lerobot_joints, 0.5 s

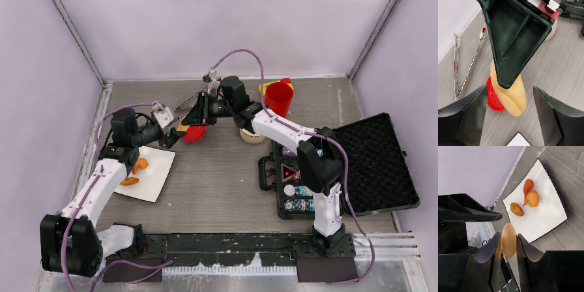R joints 37 115 91 2 -38 44, 358 129 230, 19 94 -30, 46 -35 -81, 16. L joints -8 67 45 2 45 30, 333 150 240, 56 -79 -25, -82 -50 -26, 51. Camera -167 5 971, 50 2 -87, 0 -100 -3
{"right_j1.pos": 37.4, "right_j2.pos": 115.2, "right_j3.pos": 90.9, "right_j4.pos": 1.7, "right_j5.pos": -38.1, "right_j6.pos": 43.5, "right_grip.pos": 18, "left_j1.pos": -8.0, "left_j2.pos": 67.2, "left_j3.pos": 44.7, "left_j4.pos": 2.2, "left_j5.pos": 44.7, "left_j6.pos": 30.3, "left_grip.pos": 58}

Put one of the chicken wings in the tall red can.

{"right_j1.pos": 23.9, "right_j2.pos": 102.7, "right_j3.pos": 87.4, "right_j4.pos": -14.4, "right_j5.pos": -20.0, "right_j6.pos": 22.6, "right_grip.pos": 0, "left_j1.pos": -6.6, "left_j2.pos": 64.5, "left_j3.pos": 45.9, "left_j4.pos": -15.2, "left_j5.pos": 24.7, "left_j6.pos": 7.4, "left_grip.pos": 61}
